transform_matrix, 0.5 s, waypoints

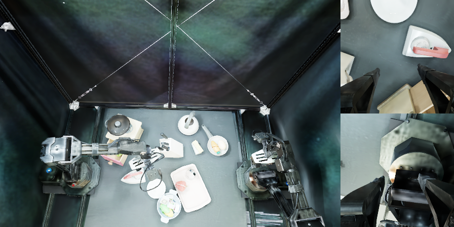R 42 -432 171, -12 11 -99, 21 -97 -14, 50. L 45 111 123, -11 -1 -99, -48 88 4, 59. Camera -211 10 1227, 44 -1 -90, 2 -100 2
right matrix: 0.969 0.212 -0.125 0.042 0.226 -0.968 0.113 -0.432 -0.097 -0.138 -0.986 0.171; gripper: 0.050
left matrix: -0.870 -0.482 -0.106 0.045 -0.484 0.875 -0.013 0.111 0.099 0.040 -0.994 0.123; gripper: 0.059

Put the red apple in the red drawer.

right matrix: 0.970 0.211 -0.125 0.042 0.225 -0.968 0.114 -0.431 -0.096 -0.139 -0.986 0.171; gripper: 0.049
left matrix: -0.268 -0.957 -0.115 -0.012 -0.963 0.268 0.017 -0.027 0.015 0.115 -0.993 0.104
